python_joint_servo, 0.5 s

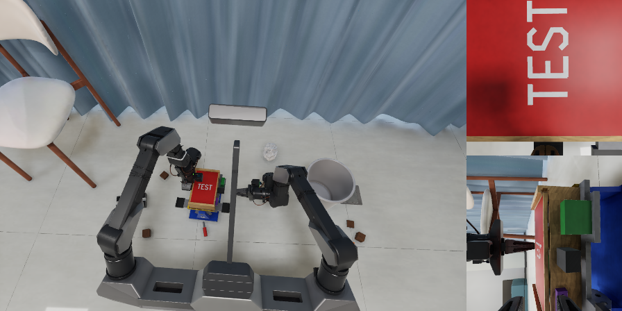R joints 20 161 -73 -76 61 44, 296 -18 181, 6 99 -16, -1 -16 -99, 26. L joints -19 133 -72 -4 10 77, 327 203 167, -1 0 -100, -100 5 1, 0. Camera -122 -13 1284, 49 1 -87, 6 -100 2
right.servo_j([0.342, 2.811, -1.265, -1.324, 1.072, 0.764])
right.gripper.move(0.026)
left.servo_j([-0.327, 2.316, -1.256, -0.063, 0.183, 1.350])
left.gripper.move(0.000)

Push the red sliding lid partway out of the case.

left.servo_j([-0.452, 2.378, -1.395, 0.044, 0.247, 1.245])
